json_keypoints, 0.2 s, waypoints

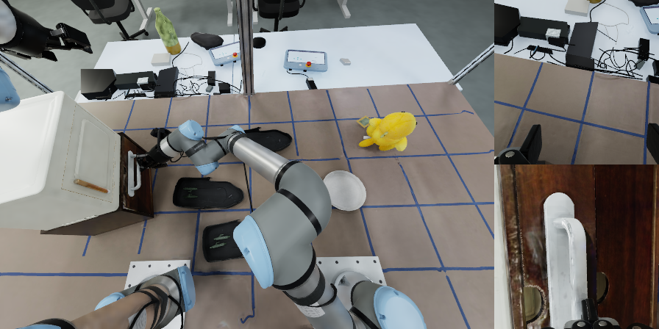R 471 437 161, -23 83 -50, 13 -49 -86, 0. L 645 439 527, 66 16 -74, 23 -97 0, 88. Camera 181 -22 798, 41 4 -91, -2 -100 -5
{"right": {"points": [497.9, 337.1, 221.2, 469.3, 442.1, 169.6, 471.9, 432.2, 152.1]}, "left": {"points": [566.1, 420.1, 616.2, 657.2, 386.3, 527.5, 632.4, 491.2, 527.5]}}

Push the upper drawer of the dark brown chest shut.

{"right": {"points": [507.9, 282.9, 230.1, 477.0, 396.6, 192.1, 485.1, 365.7, 140.9]}, "left": {"points": [566.2, 420.1, 616.5, 657.2, 386.4, 527.7, 632.3, 491.2, 527.7]}}
